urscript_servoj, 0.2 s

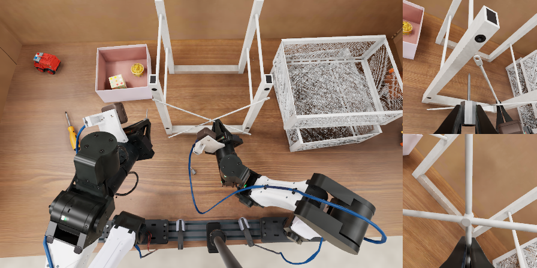R joints 56 92 26 59 45 -41, 311 -11 173, 98 16 -9, 18 -67 72, 4. L joints -19 44 63 -48 -1 -34, 240 173 341, 84 -27 -48, 0 -87 49, 12. Camera 19 47 893, 33 -1 -94, -2 -100 0
servoj([0.9727, 1.6070, 0.4472, 1.0341, 0.7887, -0.7183]) # right
rq_move(244) # right
servoj([-0.3390, 0.7606, 1.1076, -0.8461, -0.0257, -0.5888]) # left
rq_move(222) # left

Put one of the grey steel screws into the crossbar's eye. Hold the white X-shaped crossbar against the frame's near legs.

servoj([0.9601, 1.6251, 0.4648, 1.0528, 0.7759, -0.7168]) # right
rq_move(255) # right
servoj([-0.3837, 0.8024, 1.1051, -0.7976, -0.0732, -0.6142]) # left
rq_move(255) # left
